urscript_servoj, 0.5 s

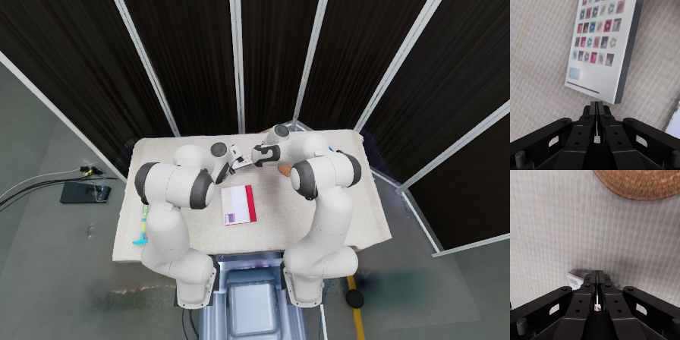R joints -3 27 18 -125 5 163 43, 591 -76 72, 18 21 -96, -97 -13 -21, 1. L joints -18 16 4 -142 7 174 -8, 521 112 73, 27 -4 -96, -82 -52 -21, 1. Camera -134 -10 1260, 47 -1 -88, -1 -100 1
servoj([-0.0503, 0.4656, 0.3079, -2.1809, 0.0909, 2.8518, 0.7574]) # right
rq_move(251) # right
servoj([-0.3183, 0.2866, 0.0640, -2.4820, 0.1270, 3.0413, -0.1410]) # left
rq_move(251) # left

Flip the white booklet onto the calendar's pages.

servoj([-0.0649, 0.4008, 0.3320, -2.1939, 0.1130, 2.7972, 0.7573]) # right
rq_move(254) # right
servoj([-0.3071, 0.2144, 0.0423, -2.4898, 0.1048, 2.9795, -0.1236]) # left
rq_move(255) # left
